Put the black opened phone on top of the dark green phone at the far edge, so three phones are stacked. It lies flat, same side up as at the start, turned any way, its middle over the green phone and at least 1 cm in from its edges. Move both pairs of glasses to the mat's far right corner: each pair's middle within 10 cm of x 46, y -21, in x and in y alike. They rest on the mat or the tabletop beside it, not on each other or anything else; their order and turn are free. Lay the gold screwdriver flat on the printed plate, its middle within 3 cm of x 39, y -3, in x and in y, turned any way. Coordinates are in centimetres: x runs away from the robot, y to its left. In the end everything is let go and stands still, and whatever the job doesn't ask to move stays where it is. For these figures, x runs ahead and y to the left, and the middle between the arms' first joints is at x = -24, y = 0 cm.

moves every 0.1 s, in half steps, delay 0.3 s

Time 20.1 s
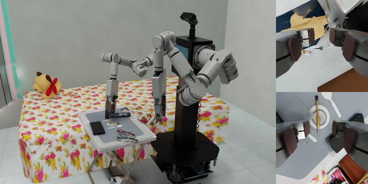C520 R446709687491594466471465411087e490636790 L532665593508600505536493593051e574614566

R498490499
R498490499
R500490500
R500492500
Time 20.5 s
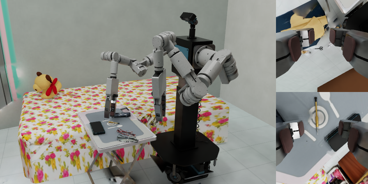C520 R446706686491593466471464411101e490634790 L531665593508600505536493593051e575613565

R500494500
R500494500
R500494500
R500494500
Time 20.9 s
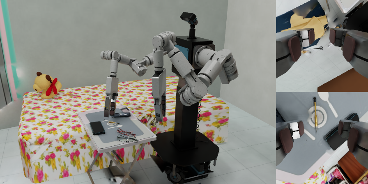C520 R446705686491593466471465411101e489633789 L532665593508600505536493593051e575613565

R500494500
R500496500
R500496500
R500496500
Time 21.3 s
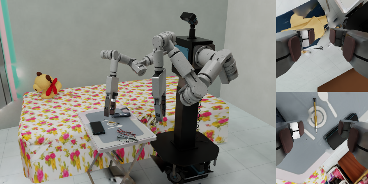C520 R446704687491594466471465411101e489633789 L532665593508600505536493593051e575613565

R500494500
R500494500
R500494500
R500496500
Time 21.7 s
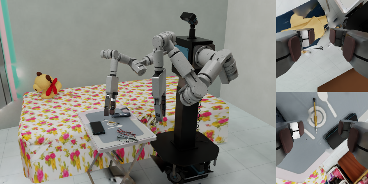C520 R446703687491594466471465411101e489632789 L532665593508600505536493593051e575613565

R500496500
hold
hold
hold
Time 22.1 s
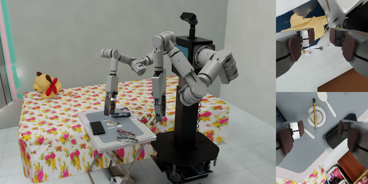C520 R446702687491594466471465411101e489632789 L532665593508600505536493593051e575613565

hold
R501502503501500503500e502502501
R501504509506500506500e503502499
R502508518512500513500e502498494
R506512525517500519500e505496493
R507514532521500525500e505496491
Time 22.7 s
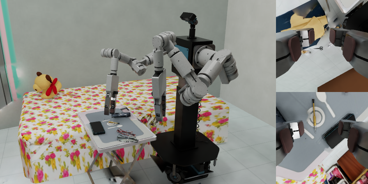C520 R446701687489594467472465411101e489632789 L532665593508600505536493593051e575613565

R509514539523500530500e507494488
R513512541526498535500e508494484
R515512540525494537500e511494481
R519510541524494539500e511496481
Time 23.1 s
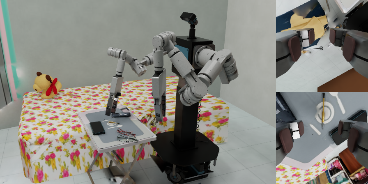C520 R447704694472594482476475406101e490631787 L532665593508600505536493593051e575613565

R523510542522492540500e514498479
R526508539519490541500e514500479
R529508538517488540500e516500480
R532508535514486537500e516502480
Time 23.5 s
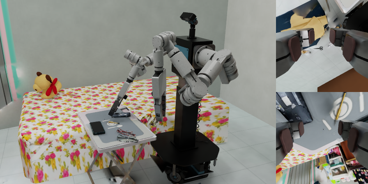C520 R451706703447584496484486402101e492630783 L532665593508600505536493593051e575613565

R533508533511484534500e514504484
R530508530507486528500e514504486
R527508527506486524500e511504487
R522506521504488518500e510504489
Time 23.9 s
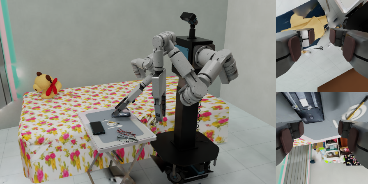C520 R457708711425567499496493400101e495630779 L532665593508600505536493593051e575613565

R517506517504490512500e507502492
R511504510504494508500e504502495
R503500503e503502497
hold
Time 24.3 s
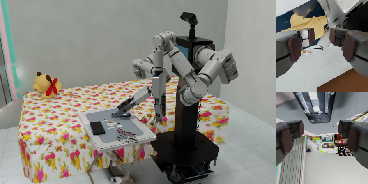C520 R462709716417556494505497400101e497631777 L532665593508600505536493593051e575613565

hold
hold
hold
R499508502
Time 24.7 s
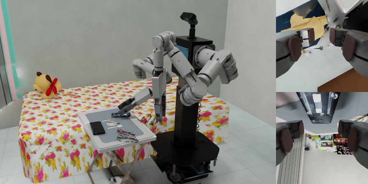C520 R462709717416554494506497400101e497631777 L532665593508600505536493593051e575613565

R501514503500496500500
R501510503
R499510504
R499512504500498500500
R499510502
R499508504500498500500
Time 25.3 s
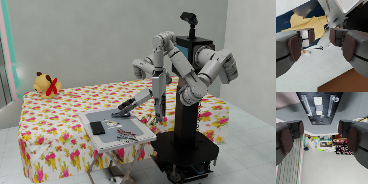C520 R462711717416554492508497400101e497632778 L532665593508600505536493593051e575613565

R501508504498496499500
R499506502
R499506502
R500508500
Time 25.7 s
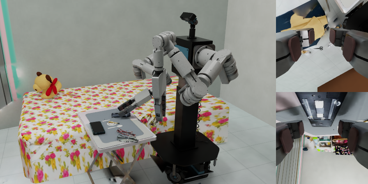C520 R462713718417554490510497401101e497633779 L532665593508600505536493593051e575613565

R500506500e500494494
Re500492494
R498500499
R498504499
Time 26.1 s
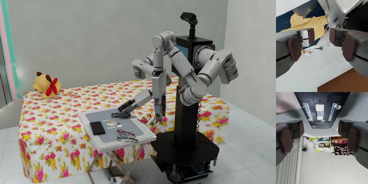C520 R463715718417555490510497401101e496633780 L532665593508600505536493593051e575613565

R500506500
R500504500
hold
R500502500
